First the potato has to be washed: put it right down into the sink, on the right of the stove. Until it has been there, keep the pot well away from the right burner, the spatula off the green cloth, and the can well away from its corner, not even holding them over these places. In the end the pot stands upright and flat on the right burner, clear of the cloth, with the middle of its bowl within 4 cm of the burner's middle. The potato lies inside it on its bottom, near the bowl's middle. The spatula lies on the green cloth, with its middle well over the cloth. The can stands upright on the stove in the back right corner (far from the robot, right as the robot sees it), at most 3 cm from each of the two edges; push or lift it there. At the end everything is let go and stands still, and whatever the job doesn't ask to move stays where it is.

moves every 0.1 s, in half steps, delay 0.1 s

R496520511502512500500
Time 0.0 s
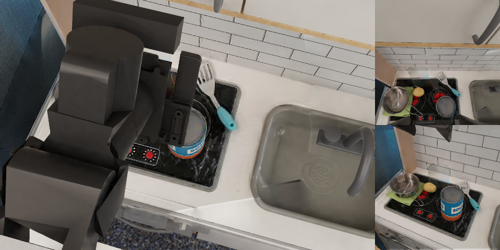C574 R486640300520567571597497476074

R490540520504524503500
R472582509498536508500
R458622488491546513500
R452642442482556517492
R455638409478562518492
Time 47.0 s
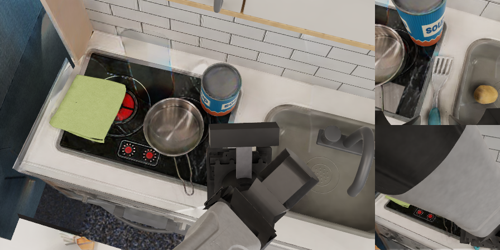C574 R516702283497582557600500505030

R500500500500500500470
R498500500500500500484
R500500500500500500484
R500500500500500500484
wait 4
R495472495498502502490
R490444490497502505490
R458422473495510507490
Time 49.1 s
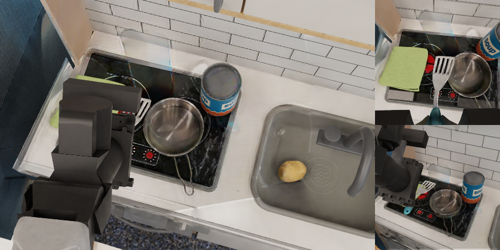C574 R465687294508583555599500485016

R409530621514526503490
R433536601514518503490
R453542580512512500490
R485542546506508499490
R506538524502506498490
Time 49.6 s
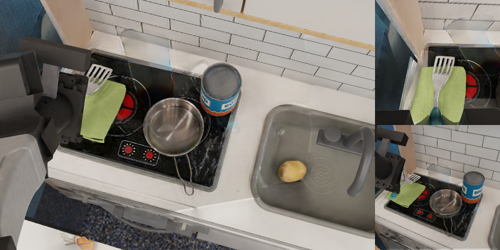C574 R450697310512582556598500478016

R509524506500504498490
R507516497
R507510497
R507512493
R508512489
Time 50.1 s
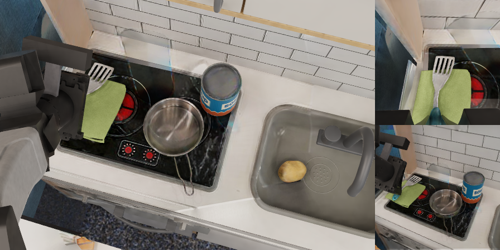C574 R450699312513581557597501477016

R507514487
R507514487
R507514487
R506512489496500499522
R505508493496500499522
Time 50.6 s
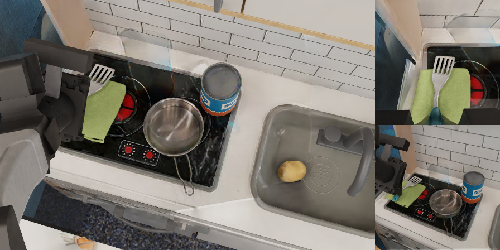C574 R451700310513582556597500477017

R502504498498500500521
R502502498
hold
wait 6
R499476484494500499500
R498452467490498498500
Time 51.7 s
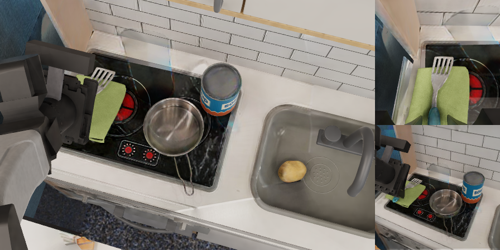C574 R451700310514582555597500477038

R509422455490492500500
R519390457496486501500
R553392449499484504512
R586412437495482503512
R612438428491482502517
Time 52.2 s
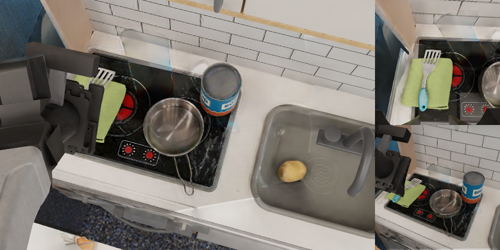C574 R460685302512584553598500479052

R618460421490480500509
R618468428490476500506
R618462440496474499500
R618468448498474500500
R621468455498476500500
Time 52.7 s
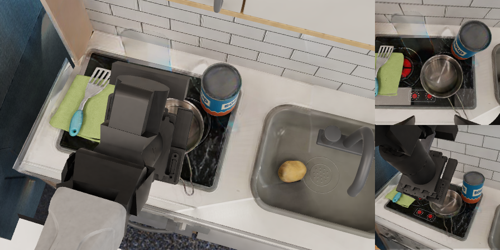C574 R489680288511587548598499479060

R625468464502476498500
R631476467500478498500
R631490465500478498500
R633496467498480498500
R631506475501484496500
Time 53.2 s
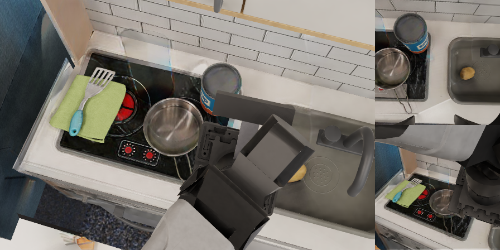C574 R520678278510588546598499480060

R633512486501488494500
R605528505504490493500
R579540522504494493500
R540540532503494496500
R521532537505494497500
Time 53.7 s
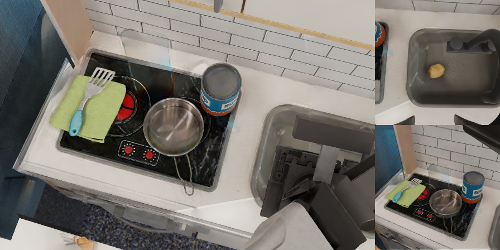C574 R539688275509590543598500480060

R516508534505494495500
R514490531508494491500
R513484527508496491500
R514482523507496493500
R512484521507496493500
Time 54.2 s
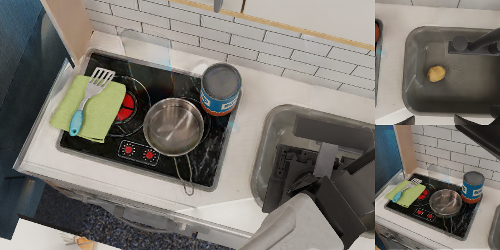C574 R539691277509590543598500481060

R510484520505496495500
R508486520505496495500
R505488515505498497500
R501496506
hold
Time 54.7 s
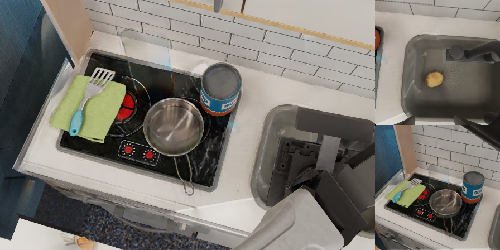C574 R541689279510588546598498482060

hold
hold
R510508510501502496500
R518516524501504494500
R526534544504504493500
R527552558501504494500
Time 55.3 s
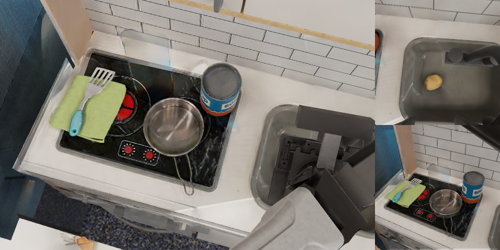C574 R542691282511587547598497483060

R526568562501504494500
R526576562501504496500
R522574545501506496500
R518570530499506496500
R516558513499506496500
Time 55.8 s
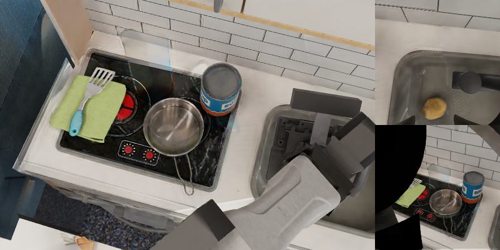C574 R543706293510588547599497485060

R509550504498506498500
R504542499498504500500
R495538495495504503500
R494530491495504503500
R492524490495504503500
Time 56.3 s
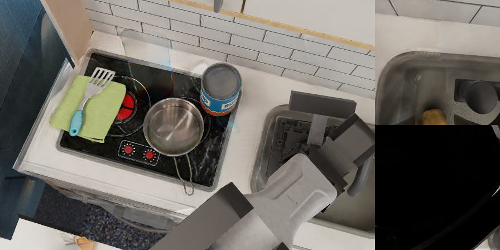C574 R545713294510587547599497484060

R492516490495504503500
R492516490495504503500
R492516490495504503500
R490516490495504503500
R492516490495504503500
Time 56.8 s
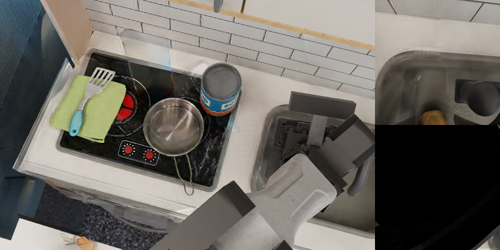C574 R545713294511587548599497484060

R492514490
R494510491
R495504495
hold
hold
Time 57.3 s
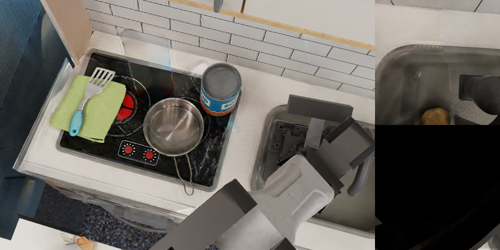C574 R544715293510588546598498482060

hold
hold
R500498500500500500460
R502498500500500500460
R502498500500500500460
R502498500500500500460
